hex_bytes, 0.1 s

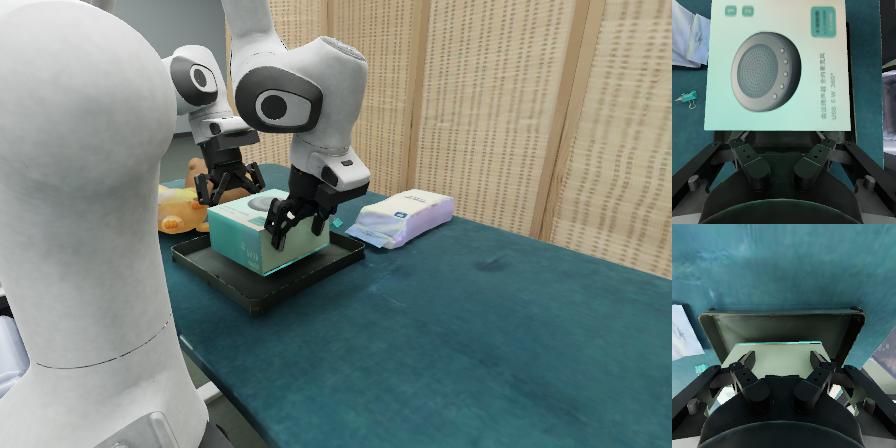R -69 291 639, -24 94 22, -68 0 -73, 85. L -203 292 767, 24 95 -21, -68 1 -73, 85. Camera 364, 0 38 92, 100 0 0

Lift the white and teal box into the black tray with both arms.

80C7FF8238008008000027F27FE8237FD7F27F8011
